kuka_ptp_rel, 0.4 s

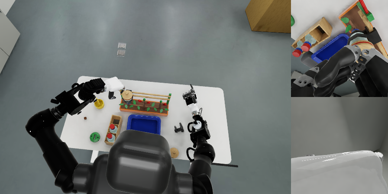R joints 39 -13 52 23 13 31 6, 586 -299 176, 63 16 76, 78 -9 -62, 93, tips -36 103 194, -26 217 186, -41 131 146, -61 134 136, -82 139 129. L joints -79 43 -23 -87 99 -42 -4, 448 145 261, -25 -24 -94, 76 -65 -4, 38, tips 52 107 186, 56 180 197, 56 125 144, 76 130 135, 97 134 126. Camera -5 -34 1180, 44 2 -90, 8 -100 2

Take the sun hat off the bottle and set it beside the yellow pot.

L: PTP_REL {A1 -4.96, A2 -6.84, A3 3.76, A4 4.94, A5 8.51, A6 2.69, A7 -3.32}
L: GRIP(36.4)
